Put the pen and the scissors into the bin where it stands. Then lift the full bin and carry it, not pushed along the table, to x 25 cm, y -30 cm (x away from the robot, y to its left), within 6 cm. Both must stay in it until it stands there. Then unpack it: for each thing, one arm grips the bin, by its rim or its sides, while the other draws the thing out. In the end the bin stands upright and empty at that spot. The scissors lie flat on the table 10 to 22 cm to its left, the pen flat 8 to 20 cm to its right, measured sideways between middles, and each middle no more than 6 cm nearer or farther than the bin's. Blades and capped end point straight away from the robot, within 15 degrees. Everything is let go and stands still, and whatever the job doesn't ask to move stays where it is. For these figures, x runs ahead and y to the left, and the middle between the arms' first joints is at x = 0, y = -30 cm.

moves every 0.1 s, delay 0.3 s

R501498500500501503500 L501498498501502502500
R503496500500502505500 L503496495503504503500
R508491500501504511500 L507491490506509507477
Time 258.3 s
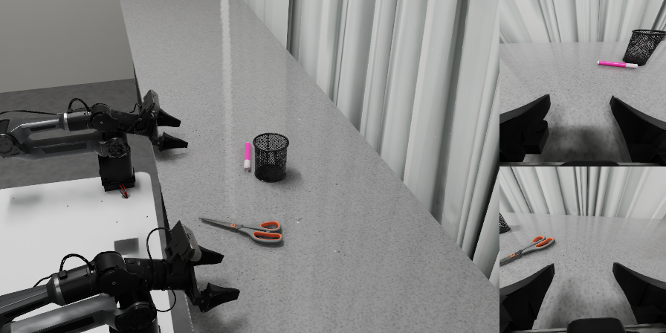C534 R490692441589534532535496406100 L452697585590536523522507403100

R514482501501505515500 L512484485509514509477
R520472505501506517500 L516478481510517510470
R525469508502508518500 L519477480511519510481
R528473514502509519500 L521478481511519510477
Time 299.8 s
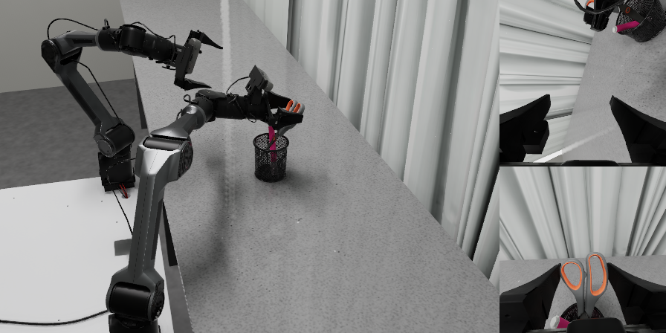C534 R528659550595521524525499403076 L477646583583543534466589471099

R503513492497506499490
R503511491497506499490
R503508492497505499490
R503506492497505498490
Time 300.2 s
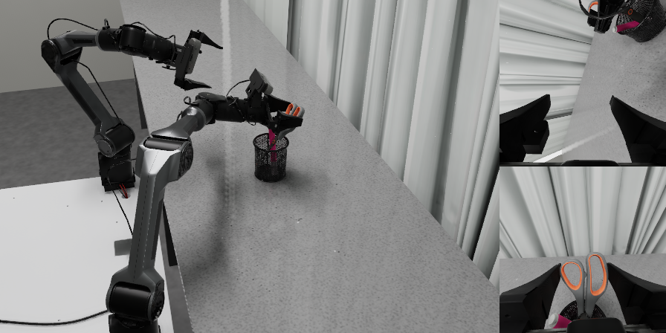C534 R528661550595522524524499403076 L477646583583543534466589471099

R503505492497505498490
R503504492497505498490
R503504492497505498490
R502503493497504499490
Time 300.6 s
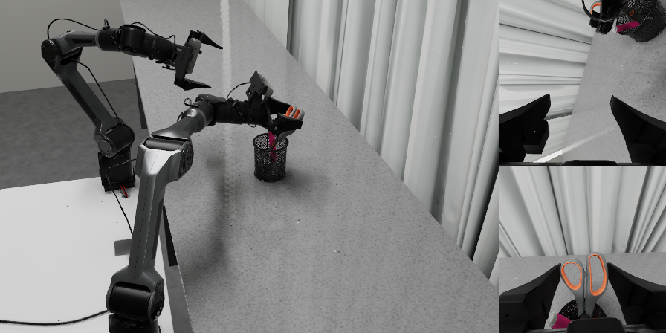C534 R528662550595522523524499403076 L477646583583543534466589471099

R502502495498503499490
R501501497
hold
hold
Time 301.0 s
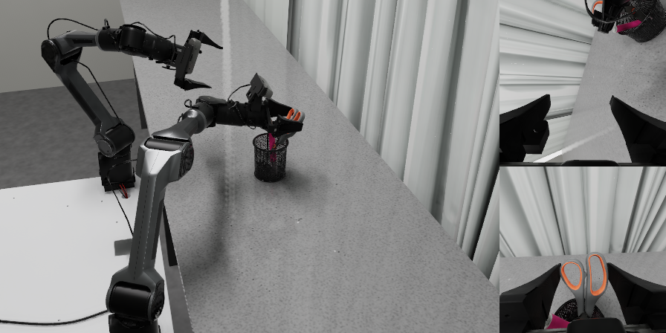C534 R529663548596521519520496402076 L477646583583543534466589471099

hold
hold
R500500500500500500525
R500500500500500500525
R500500500500500500520
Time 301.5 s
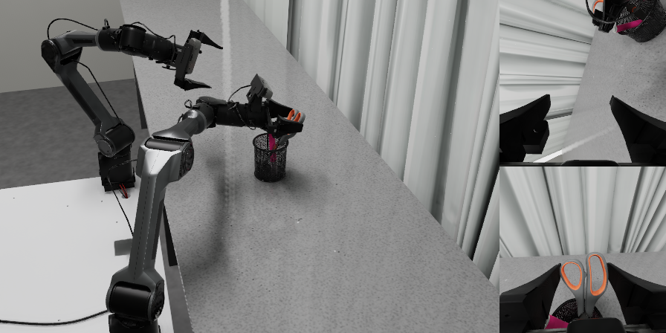C534 R529663548596521518520496402076 L477646583583543534466589471099

hold
hold
hold
hold
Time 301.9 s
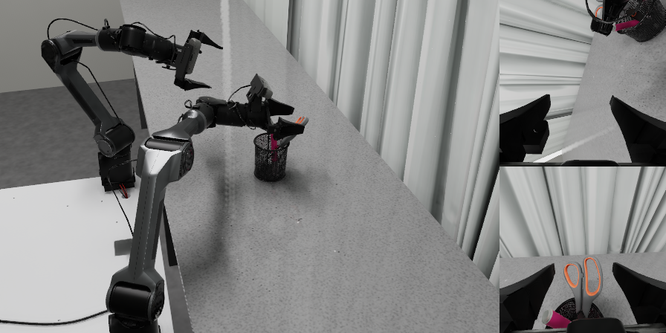C534 R529663548596521518520496402099 L477646583583543534466589471099

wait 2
R495497499
R490494499500499501500
R479487496500497501500
R470480493501496501500
R473476490500493503500
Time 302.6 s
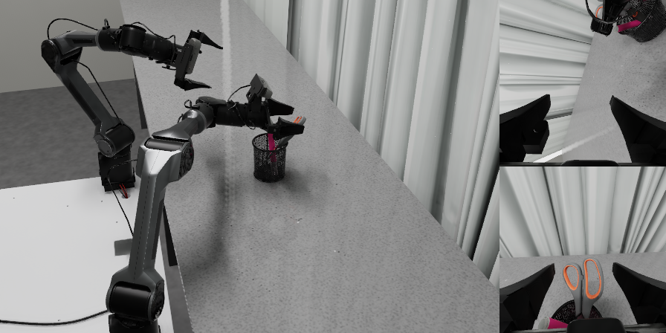C534 R527663548596521519520495402099 L477646583583543534466589471099

R479477489499490505500
R492483487497485507500
R500489488496480509500
R505496487496477510500
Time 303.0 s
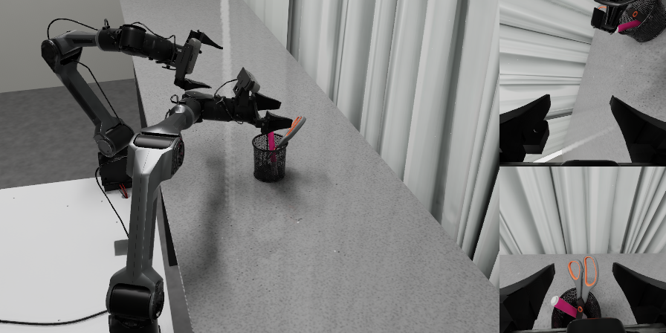C534 R519655544594524526528495404099 L477646583583543534466589471099

R505501486496476510500
R501507486497475510500
R498512486498474509500
R492519489499472509500
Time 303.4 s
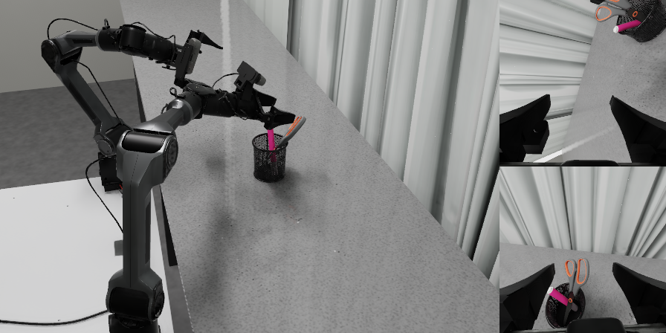C534 R521652537584534543548494412099 L477646583583543534466589471099

R488525491501472508500
R482532495504472507500
R478536499507473506500
R479527504508479505500
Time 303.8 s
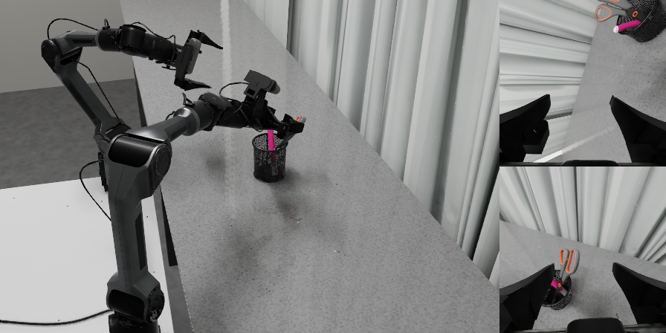C534 R521658528568543560569493427099 L477646583583543534466589471099

R478526508510482504500
R477527510511484504500
R478529511513485503500
R482529513515489502500
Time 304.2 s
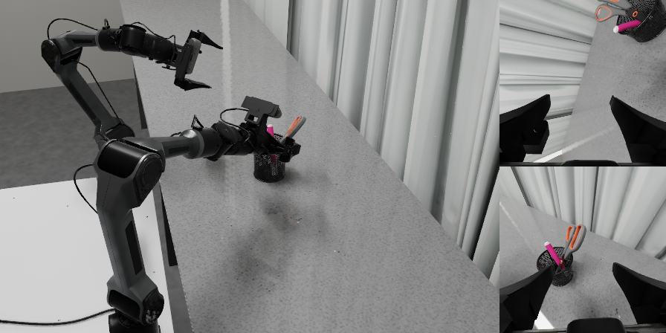C534 R516669525554545571581493442099 L477646583583543534466589471099

R487526515516492501500
R491525516516494501500
R497515515515497502500
R502508516516499501500
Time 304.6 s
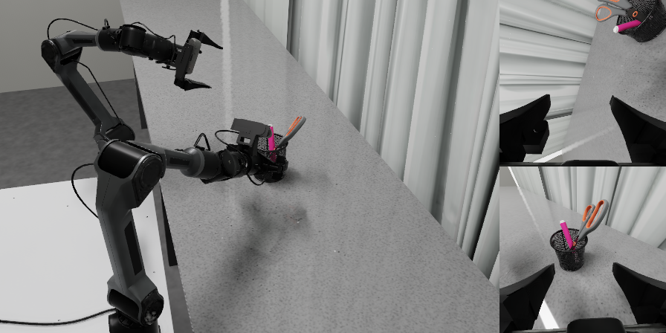C534 R508682525541545579590494457099 L477646583583543534466589471099

R505503517516501501500
R506502516516502501500
R507500515515503501500
R508497513515503501500
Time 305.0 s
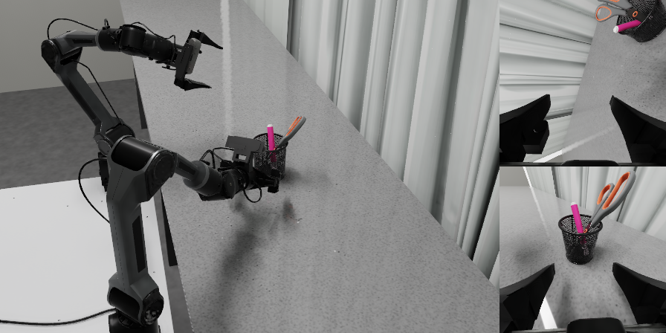C534 R505691528536542583593494463099 L477646583583543534466589471099

R509494511514504501500
R510491511514504501500
R511489512514505501500
R512488514515505501500
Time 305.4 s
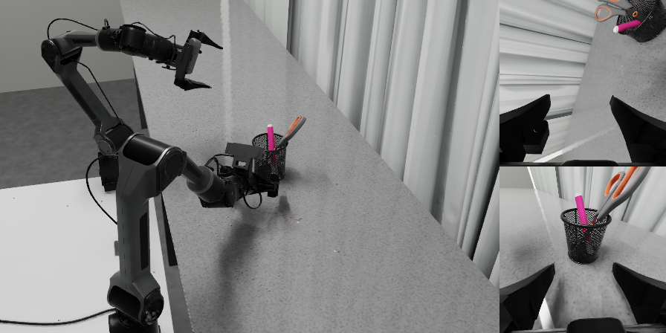C534 R505695530534540585593494465099 L477646583583543534466589471099

R513485514515505501500
R513482512515505501500
R512480510515505500500
R512480509515505501500
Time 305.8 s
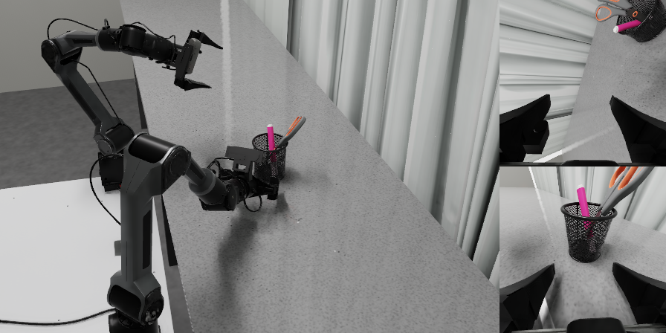C534 R505698532534541585594494465099 L477646583583543534466589471099

R512480508515505501500
R512480508515505501500
R511480506513505501500
R509482504511505500500
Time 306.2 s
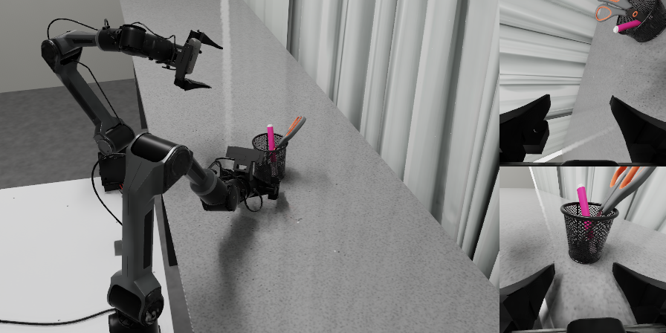C534 R505698533534539585594495465099 L477646583583543534466589471099

R506485503509503500500
R503489502506502499500
R501493502504500499500
R500497501
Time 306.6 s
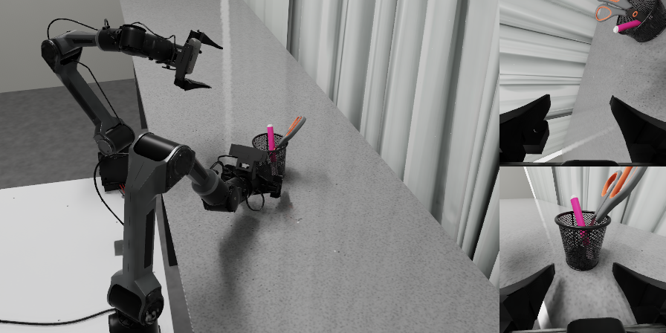C534 R508695534537533587592499461099 L477646583583543534466589471099

hold
hold
hold
hold
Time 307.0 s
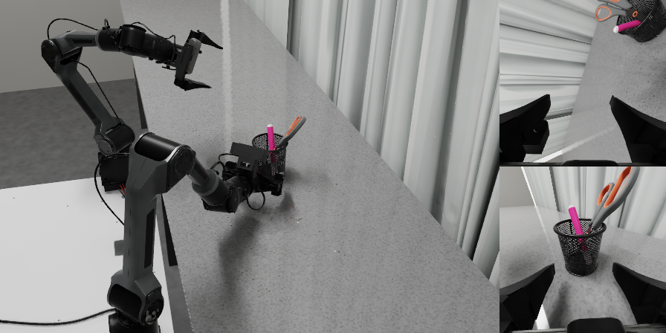C534 R508693534538529588592500460099 L477646583583543534466589471099

R500501503
R501501505
R504502511501500499500
R505503516502500499500
R506504520503500498500
R507503522503500498500
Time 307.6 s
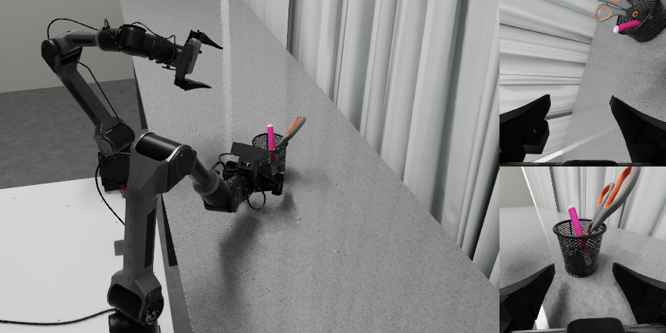C534 R509694537538529588592500461099 L477646583583543534466589471099

R507501522504500498500
R507500522504500498500
R505498517503500499500
R503497513
